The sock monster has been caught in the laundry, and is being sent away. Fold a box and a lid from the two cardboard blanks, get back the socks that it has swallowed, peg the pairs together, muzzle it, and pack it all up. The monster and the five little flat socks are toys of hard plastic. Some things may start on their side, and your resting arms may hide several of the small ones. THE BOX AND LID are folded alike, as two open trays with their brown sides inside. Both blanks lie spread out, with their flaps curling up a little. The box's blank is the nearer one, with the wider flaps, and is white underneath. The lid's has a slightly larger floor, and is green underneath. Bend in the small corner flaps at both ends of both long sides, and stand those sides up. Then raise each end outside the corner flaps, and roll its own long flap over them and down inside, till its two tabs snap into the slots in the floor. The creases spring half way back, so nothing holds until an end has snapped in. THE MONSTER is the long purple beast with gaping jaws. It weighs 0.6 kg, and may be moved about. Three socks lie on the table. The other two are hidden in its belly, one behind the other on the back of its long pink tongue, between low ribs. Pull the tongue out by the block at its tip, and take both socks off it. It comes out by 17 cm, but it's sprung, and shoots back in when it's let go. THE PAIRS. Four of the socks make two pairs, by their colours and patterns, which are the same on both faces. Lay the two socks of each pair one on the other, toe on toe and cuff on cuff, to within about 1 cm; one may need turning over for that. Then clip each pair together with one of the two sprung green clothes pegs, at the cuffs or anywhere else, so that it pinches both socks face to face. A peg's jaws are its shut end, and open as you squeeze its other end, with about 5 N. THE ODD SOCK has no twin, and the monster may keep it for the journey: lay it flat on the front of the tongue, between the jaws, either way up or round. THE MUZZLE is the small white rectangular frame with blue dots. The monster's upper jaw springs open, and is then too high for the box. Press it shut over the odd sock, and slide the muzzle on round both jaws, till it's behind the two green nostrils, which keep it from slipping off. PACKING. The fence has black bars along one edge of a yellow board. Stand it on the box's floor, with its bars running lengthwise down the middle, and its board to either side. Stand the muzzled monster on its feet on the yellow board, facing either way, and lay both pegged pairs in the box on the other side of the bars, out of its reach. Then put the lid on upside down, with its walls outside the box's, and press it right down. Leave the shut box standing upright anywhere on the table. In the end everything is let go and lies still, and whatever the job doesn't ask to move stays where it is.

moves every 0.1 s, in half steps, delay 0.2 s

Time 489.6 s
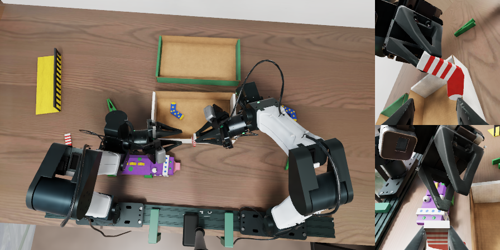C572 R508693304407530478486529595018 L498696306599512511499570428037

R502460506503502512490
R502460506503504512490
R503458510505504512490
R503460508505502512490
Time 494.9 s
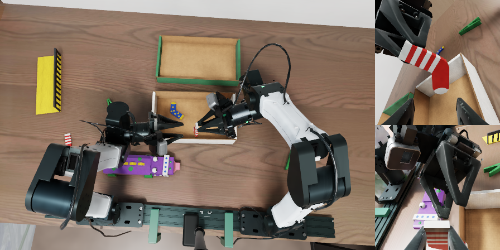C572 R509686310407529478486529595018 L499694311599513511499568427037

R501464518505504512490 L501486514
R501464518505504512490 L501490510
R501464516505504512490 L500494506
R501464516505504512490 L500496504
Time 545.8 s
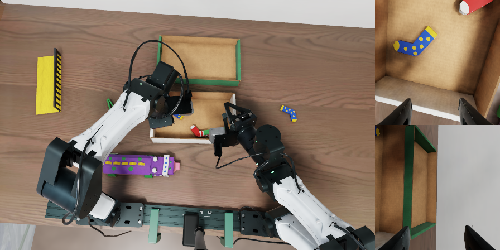C572 R530687326453529583500406533045 L485704325513598516518513403040

R498488502
R498490502
R498490502
R498490502
R498490500
R498490500
R486500505488508501495 L486500503502484498500
R473510510474516500495 L474500504504468496500
R467510516466524500495 L466498508506454494505
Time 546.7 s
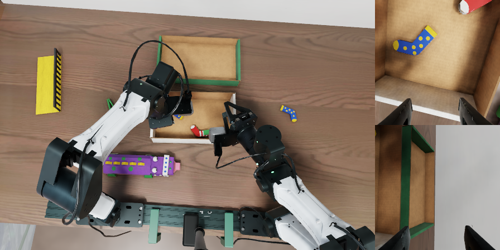C572 R529687326453529583500406533045 L484704325512598516519513403040

R472512524464532502500 L464498508505450492500
R476516526464536502500 L465498510505446492500
R476516526464536502500 L462500509505446492500
R474516526464536502500 L464500508505446492500
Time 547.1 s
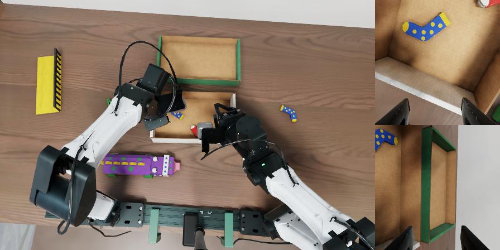C572 R523691326460548578500415552039 L479704326512597521539515409045

R472516524466536504500 L462500509505446492500
R468518524466536504500 L463500511505444492500
R467520522464534504500 L463498511507444491500
R465520522464534504494 L463500511507444491505
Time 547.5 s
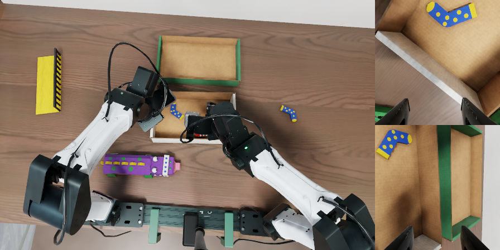C572 R517695328474566570506429570039 L473704327509596527563515424045

R461518521464534504494 L460500509505444492505
R459522519464534504500 L460502509506444494500
R457524519464532506500 L461502511506444494500
R457526517464532504500 L461504511508444493500
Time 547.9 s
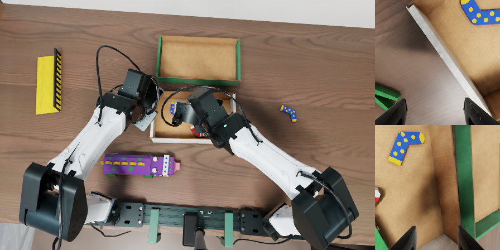C572 R512699331486582556516446583034 L467704328505595532582514445049

R453528515462530505500 L459506511507444491500
R449528513460530507500 L458508509507444491500
R447530512460530509500 L458508509507444491500
R447532510458530509500 L460510509508444493500
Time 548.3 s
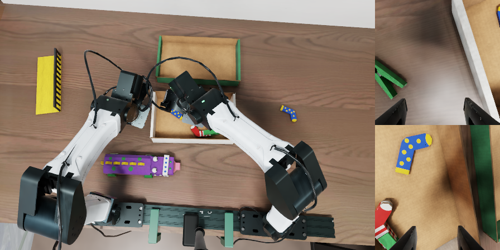C572 R507702333497592539528463589034 L460705329499594535595512471049

R446534508458530507500 L458512509508444493500
R447538510458530507500 L458514509508444493500
R449542509458530507500 L457516509506444494500
R458562507466524508500 L457518509506444494500
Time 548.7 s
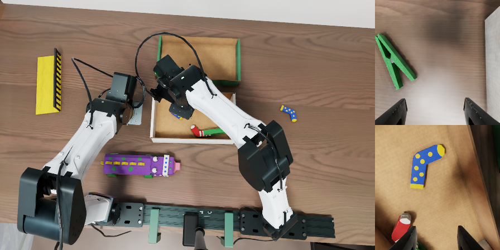C572 R500706335503598517541483589034 L454706330493593537600509499049

R468576504476518508500 L460520507504448494500
R486566497482512505500 L470522504502460496500
R496542496488508503500 L470528502500460496500
R498520500492506505500 L464530504502456496500
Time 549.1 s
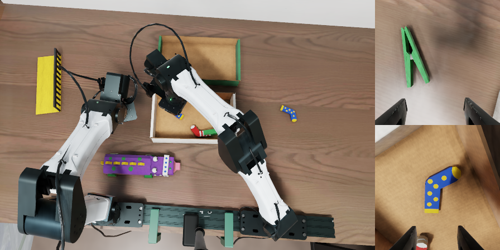C572 R494714336503600502551497586034 L448707331486591538597504526049

R500514500494504502500 L468538502500464498500
R500514502494502502500 L480542499498474500500
R500514502 L488542499496486502500
R502516502 L492538499496490502500
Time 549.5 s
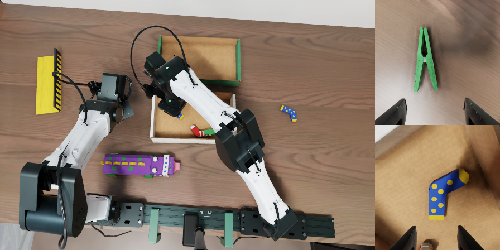C572 R493716336502600500552499585034 L444710332482591538590500543049

R504518500494502500500 L492534499496492502500
R504518500494502500500 L492532499496494502500
R504518500494502500500 L490532499494494502500
R504518500494502500500 L492532497494496502500
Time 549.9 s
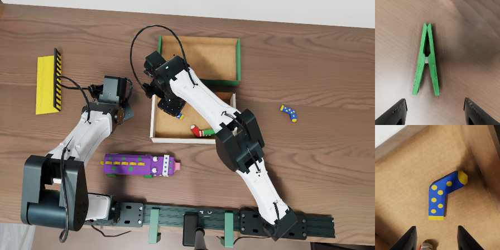C572 R493716336502600501552499585034 L443714332481591537588498548049

R504518500494502500500 L494526496494496504500
R504516500 L496522496494498504500
R502510500 L496516498
L496516500
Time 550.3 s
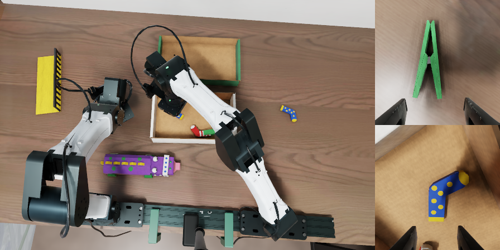C572 R493717336502600499553500585034 L443716332481591536587499550049

L496514500
L496514500
L496514500
L496514500
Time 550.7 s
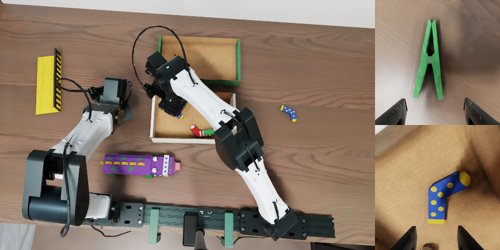C572 R493718336501600498553501585034 L443716331480591536587499550049

L496514500
L496514500
L496514500
L498510500
L498504502
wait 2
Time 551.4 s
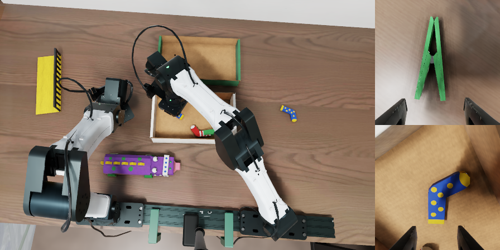C572 R493718336501600498553501585034 L442718331479592534586501550049

hold
R504516498500504500500 L496514502502506500500
R506528496500506500500 L492526505502512500500
R509534489498508498500 L490532495496514500500
R513530485496506496500 L495534488492514501500
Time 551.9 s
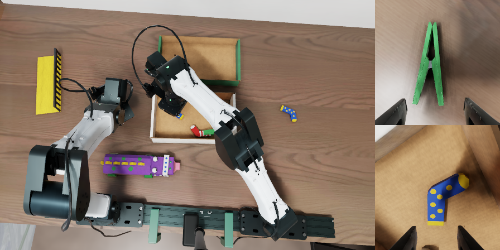C572 R493719336500600499553501585034 L442719333479590537586499551049

R509524489 L503528492494512498500
R507520491 L506526494496510496500
R509520491 L506524494496508496500
R507516491 L506518494496506496500
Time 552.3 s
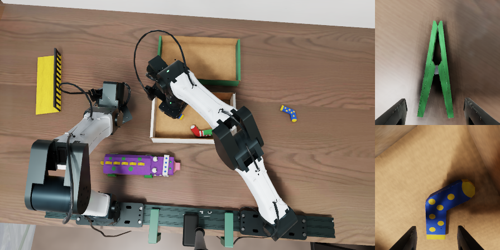C572 R493723336501600499555501583034 L440723332479591537588501548049

R509520491 L508518493496506496500
R509522491 L508520495498506496500
R509522489 L506518494498506498500
R509516489 L505514492496506498500
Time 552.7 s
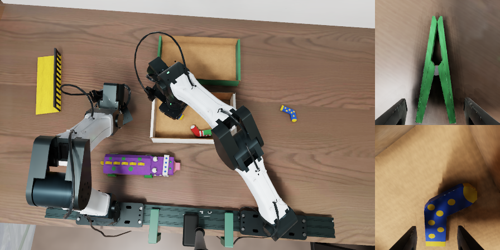C572 R493725336500600499555501583034 L440725333479591537588501547049

R509514489 L506508494496504498500
R509512489 L506506496498504498500
R509512489 L506504496498504496500
R509512489 L506504496498504498500
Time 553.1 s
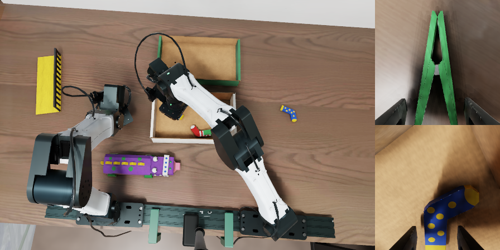C572 R493726336500600499555501583034 L440727332479591537588501547049

R509512489 L506504496498504498500
R509512491 L506504496498504498500
R509510491 L506504496498504498500
R509510491 L506504496498504498500
R507510491 L506504496
R509510491 L506504498
R507510491 L506502500
R509510491
R507510491
R509510491
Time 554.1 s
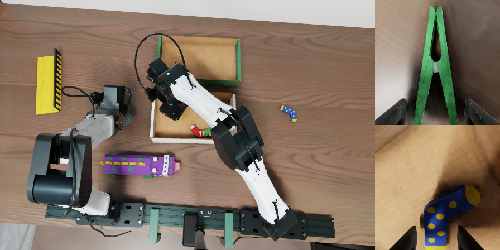C572 R493726336501600499555501583034 L440727332480591536589501546049

R507510491
R507510491
R509510491
R507510491
R507510491
R507510491
R507510491
R509510491
R508508493
R506504496
hold
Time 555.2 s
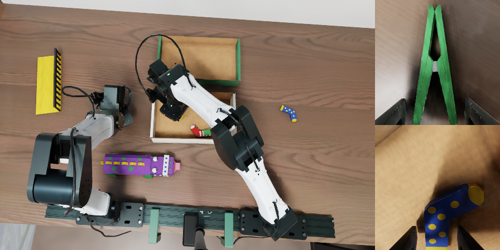C572 R494727335501600498555501583034 L440727332481591536589501546049

R504502498
hold
R504500498500502500466 L498500500500500500460
R502498498500502500466 L498498500500500500460
R500498494500500500483 L500500500500500500471
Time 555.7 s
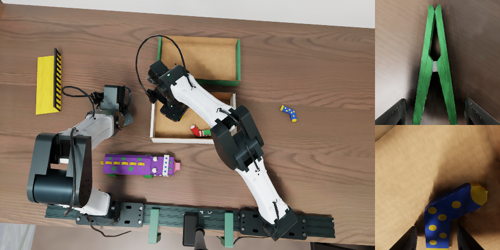C572 R494728335502600498556501583026 L440727332481591536589501546039

R500498496500500500483 L500500500500500500485
R502498494500500500483 L500500500500500500486
R500498494 L500498500500500500486
R500498494
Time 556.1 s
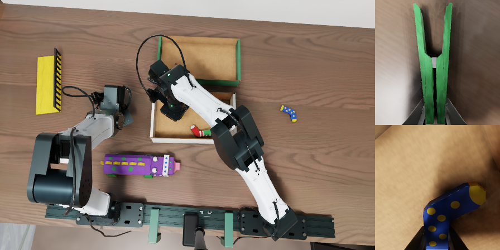C572 R494728335502600498556501583018 L440727332481591536589501545015

R502498494
R502498496
R500498494
R500484494 L500486500
R502470494 L500472500
R500438496 L500440504
R498406500 L501410512
R487382515509506507490 L502418526512500499490
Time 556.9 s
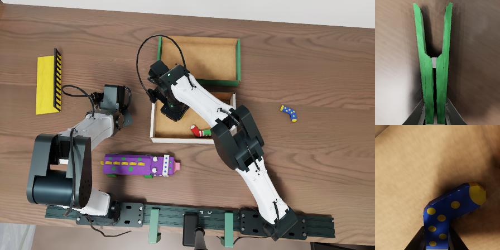C572 R495727334503600497556501583018 L440727330481593533589503545015

R481376519513510509490 L502440534518500499490
R485398515511512509490 L501470520510500499490
R507426516511524507490 L501480512506500500490
R531450512506536506490 L501480512506500500490
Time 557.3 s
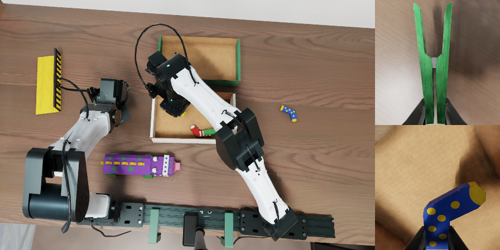C572 R496714334504600495559502581018 L440718330481592533589502545015

R555456508506548504490 L501480514508500499490
R569452507506554506490 L501480514508500499490
R569448507510554505490 L501480514508500499490
R569450505510554505490 L501480514508500499490
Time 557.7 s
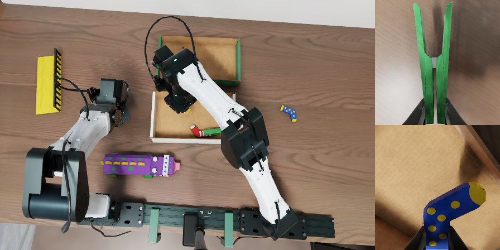C572 R502712335504600494572501569018 L440719330481592533589503545015

R568458503508554505490 L501480514508500499490
R570462503508554503490 L501480514508500499490
R571464505508554503490 L501484512506500500490
R571464505508554503490 L501490508
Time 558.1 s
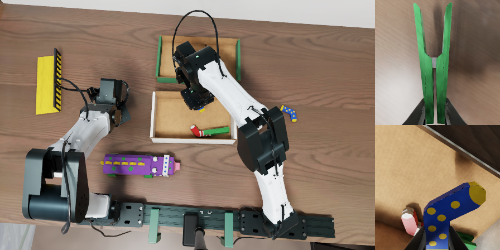C572 R514709336503600495589500546018 L440718330481592534589502545015

R569464505508554503490 L500496504
R565464506508552503490
R542466505508536503490
R534466504508534503490
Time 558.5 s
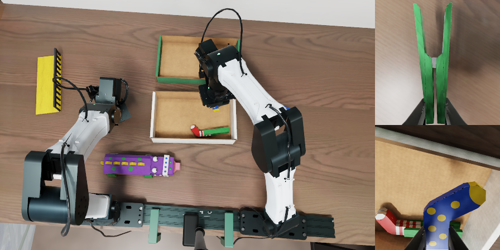C572 R526709336503600494598499519018 L440716331481592535589501545015

R530468502510530503490
R532468502510532503490
R524466504510524503490
R520466505508520503490
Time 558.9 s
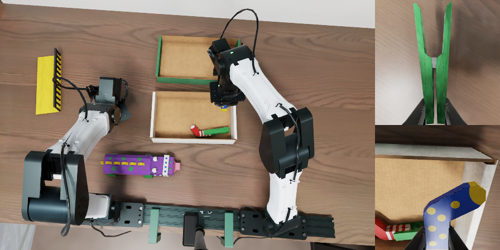C572 R533709337502600494600498501018 L440716332481591536589501545015

R516468503508518503490
R518468503508518503490
R518468503508518501490
R516468503510518501490
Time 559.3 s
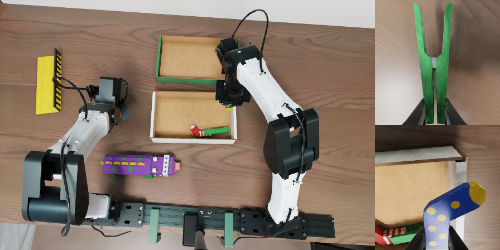C572 R537709337502600494599498490018 L440716332481591536589501545015

R516468503510516501490
R512468503510512501490
R508468505510508503490
R504468504510504503490
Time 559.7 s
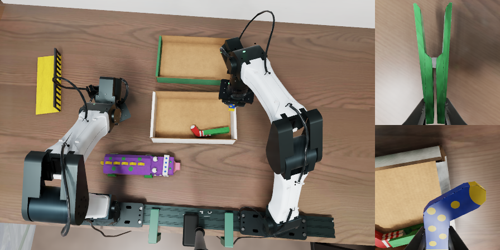C572 R539709337501600493598497482018 L440716332481591536589501545015

R502468502508502501490
R500468502508502501490
R500468502508500501490
R500468502508500501490
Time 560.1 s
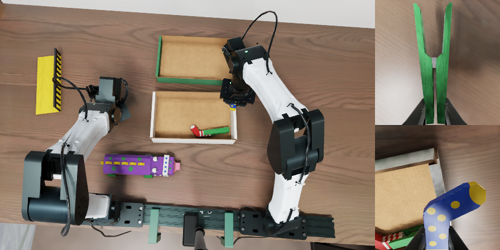C572 R540709337501600494598497479018 L440716332481591536589501545015

R500468502508500501490
R500468502508500501490
R500468504508500501490
R500468504508500501490
R500472504508500501490
R498474504508500501490
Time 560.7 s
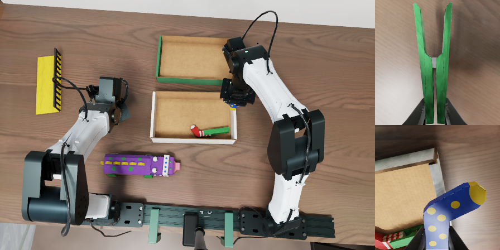C572 R540708337501600494598498479018 L440716332481591536589501545015

R500474504508500501490
R500476502506500502490
R500476502506500502490
R500478502
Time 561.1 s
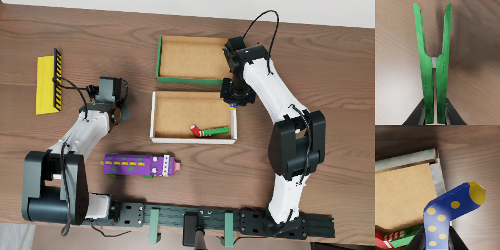C572 R540708337501600495598498479018 L440716332481591536589501545015

R500478502
R500478502
R500478502
R500478502
R500482502
R500488502
R500496500
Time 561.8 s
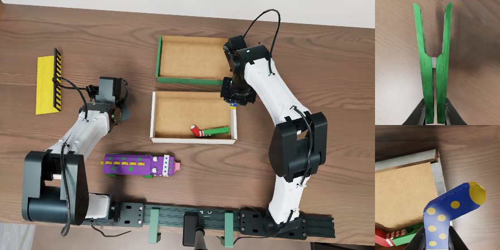C572 R540706337500600497598499479018 L440716332481591536589501545015

hold
R518500501500516500490
R536500502500532500490
R548500501500546500490
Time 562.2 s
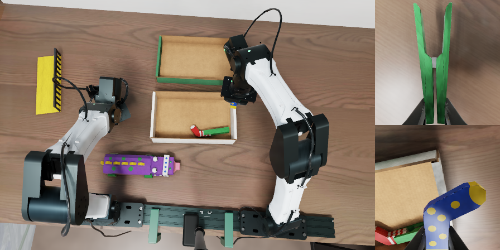C572 R540705337500600498598499478018 L440716332481591536589501545015

R550500501500552500490
R542502501500552500490
R540504501500554500490
R538504501500554500490
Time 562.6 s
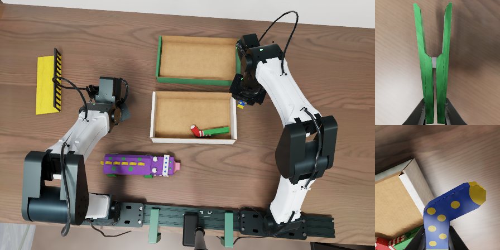C572 R548704338500600498591499458018 L440716332481591536589501545015

R538504501500554500490
R536504502500554500490
R536504502500556500490
R538506501500556500490
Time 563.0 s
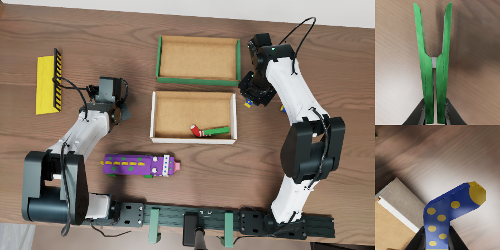C572 R554704338500600498576499435018 L440716332481591536589501545015

R540506501500556500490
R542506501500556500490
R542506501500556500490
R544508501500554500490
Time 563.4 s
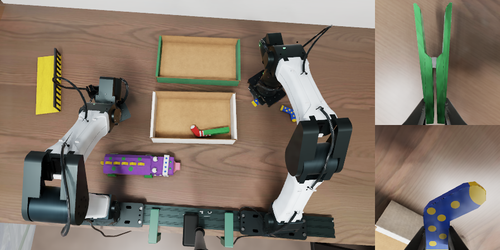C572 R561705339500600498554498416018 L440716332481591536589501545015

R544510501500554500490
R546514501500554500490
R548514499500556500490
R550518499498556500490
